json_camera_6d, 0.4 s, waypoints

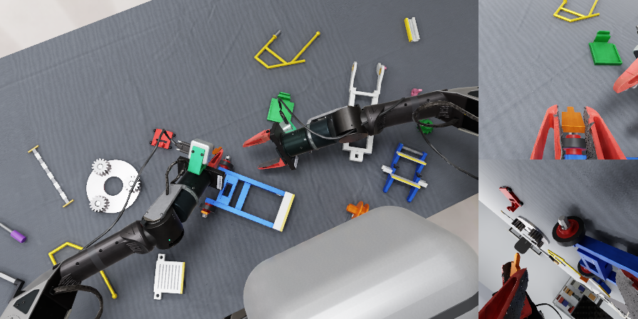R 42 -9 870, -83 27 49, 50 74 45, 69. L -56 -15 835, 38 -62 69, 92 33 -22, 15. Camera 923, 0 -23 -97
{"right": {"position": [0.042, -0.009, 0.870], "rotation": [0.236, -0.619, 0.749, 0.504, 0.737, 0.451], "gripper": 0.069}, "left": {"position": [-0.056, -0.015, 0.835], "rotation": [0.089, -0.715, -0.693, 0.920, 0.325, -0.217], "gripper": 0.015}}

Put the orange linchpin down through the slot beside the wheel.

{"right": {"position": [0.042, -0.009, 0.870], "rotation": [0.237, -0.619, 0.749, 0.504, 0.737, 0.450], "gripper": 0.070}, "left": {"position": [-0.047, -0.034, 0.878], "rotation": [0.205, -0.889, -0.409, 0.953, 0.277, -0.125], "gripper": 0.000}}
